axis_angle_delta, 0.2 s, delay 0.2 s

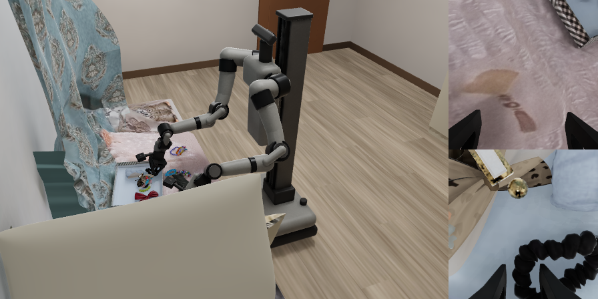R 571 -86 20, 31 4 -95, 9 -100 -1, 24. L 561 298 121, 49 -42 -76, -66 -75 -1, 62. Base. Camera 787 1516 1242, -29 -77 -56, -94 35 0

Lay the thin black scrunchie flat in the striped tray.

right position: 0.0 -0.4 0.0; rotation: -0.92 -0.14 -0.38 0.7; gripper: 2.7
left position: 0.0 0.0 0.0; rotation: 0.46 -0.89 -0.03 0.1; gripper: 6.3
base: 0.0 0.0 0.0
